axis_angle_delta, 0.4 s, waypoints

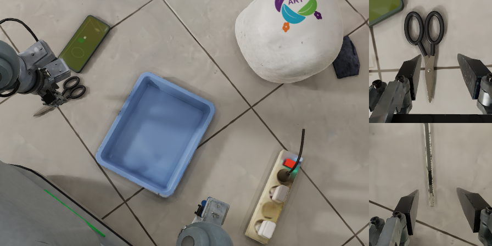R 137 -247 62, 0 1 -100, 21 -98 -1, 47. L 233 242 64, 17 -6 -98, -34 -94 0, 43. Camera 157 -194 1102, 18 13 -98, 57 -82 0

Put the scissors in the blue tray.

right position: 0.1 -0.2 0.0; rotation: -0.80 -0.13 0.58 0.5; gripper: 4.8
left position: -0.3 1.6 -2.9; rotation: 0.12 0.77 -0.62 0.3; gripper: 4.2
